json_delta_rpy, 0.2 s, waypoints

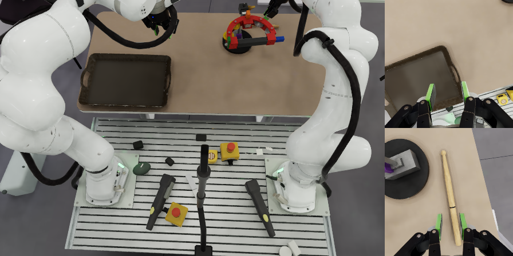R 747 -304 69, -1 34 -94, 98 -19 -8, 34. L 444 157 261, 16 -4 -99, -26 -97 0, 49. Camera -313 9 1073, 41 2 -91, 4 -100 -1

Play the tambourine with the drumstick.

{"right": {"position": {"x": 1.8, "y": -0.4, "z": -7.1}, "rotation": {"roll": -1.8, "pitch": -4.1, "yaw": 6.1}}, "left": {"position": {"x": 0.0, "y": 0.0, "z": -0.2}}}
